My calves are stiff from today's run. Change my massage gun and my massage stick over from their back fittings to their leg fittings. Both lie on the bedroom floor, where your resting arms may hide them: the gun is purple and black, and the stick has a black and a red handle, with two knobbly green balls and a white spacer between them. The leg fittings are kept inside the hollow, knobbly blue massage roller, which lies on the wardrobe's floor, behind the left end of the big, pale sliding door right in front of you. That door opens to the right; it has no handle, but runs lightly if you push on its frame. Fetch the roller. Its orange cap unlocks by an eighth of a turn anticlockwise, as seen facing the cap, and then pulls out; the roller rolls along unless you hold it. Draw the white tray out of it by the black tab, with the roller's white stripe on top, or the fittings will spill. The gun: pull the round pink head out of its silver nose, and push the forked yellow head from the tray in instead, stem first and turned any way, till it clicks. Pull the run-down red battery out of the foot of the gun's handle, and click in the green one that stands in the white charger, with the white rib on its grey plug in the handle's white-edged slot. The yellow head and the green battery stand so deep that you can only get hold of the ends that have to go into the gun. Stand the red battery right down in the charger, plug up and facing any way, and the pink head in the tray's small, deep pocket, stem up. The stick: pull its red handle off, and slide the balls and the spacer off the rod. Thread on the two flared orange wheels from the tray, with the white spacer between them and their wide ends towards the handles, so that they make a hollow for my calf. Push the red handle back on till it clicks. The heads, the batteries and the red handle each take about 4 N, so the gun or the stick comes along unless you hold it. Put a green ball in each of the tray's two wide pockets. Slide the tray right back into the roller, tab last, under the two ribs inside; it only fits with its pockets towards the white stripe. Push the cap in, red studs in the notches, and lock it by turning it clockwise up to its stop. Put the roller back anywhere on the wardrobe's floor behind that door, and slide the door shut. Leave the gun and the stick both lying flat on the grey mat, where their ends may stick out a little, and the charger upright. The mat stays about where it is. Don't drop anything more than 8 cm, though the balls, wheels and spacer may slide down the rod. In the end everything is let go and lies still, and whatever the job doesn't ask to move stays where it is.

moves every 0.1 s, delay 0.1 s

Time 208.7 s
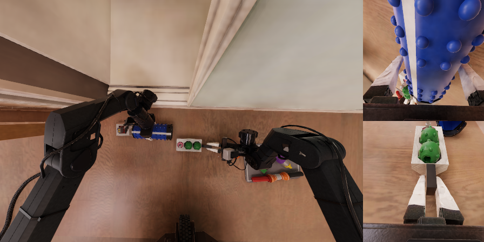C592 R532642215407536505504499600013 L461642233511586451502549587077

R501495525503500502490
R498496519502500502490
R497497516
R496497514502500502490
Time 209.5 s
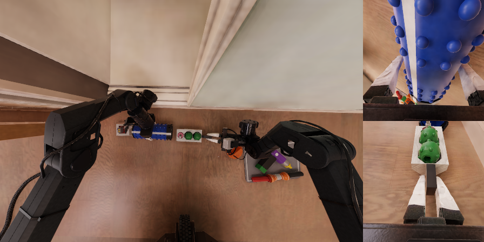C592 R531643226407536507505494600013 L461642233511586451502549587077

R493495506
R493495507502500502490
R494496507
R495495505
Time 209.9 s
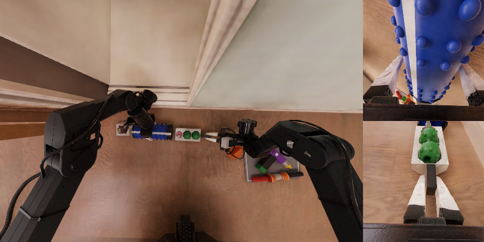C592 R529643227407536507505494600013 L461642233511586451502549587077

R497496503
R498496502
R499496502
R499496501
R499496501
R499497501
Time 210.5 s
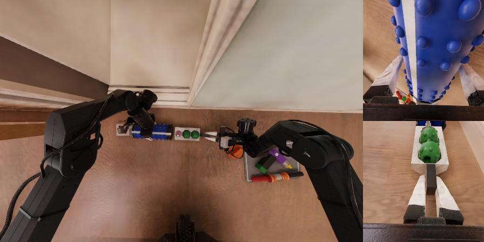C592 R529643228407535507505494600013 L461642233511586451502549587077

R499497501
R500498501
R500498501
hold
